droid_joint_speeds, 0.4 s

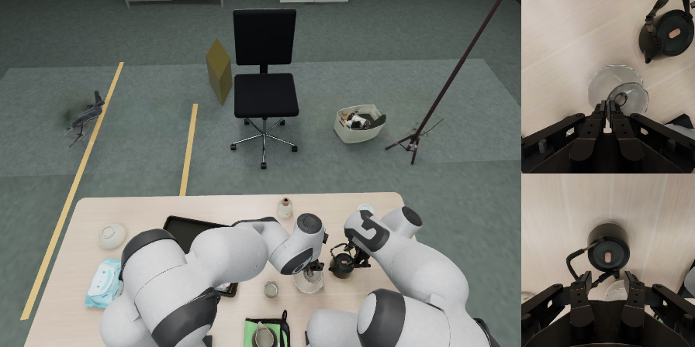R joints -13 -21 -15 -167 15 137 5, 283 -342 135, 0 31 -95, -100 -1 0, 45. L joints -29 5 -29 -141 -6 148 -68, 248 -173 136, -6 -9 -99, -49 -86 10, 5. Camera -82 10 1206, 57 -3 -82, -4 -100 1

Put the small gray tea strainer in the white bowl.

[0.00, 0.00, 0.00, 0.00, 0.00, 0.00, 0.00, 0.47, -0.01, 0.17, 0.02, 0.01, 0.14, 0.15, -0.09, 1.00]
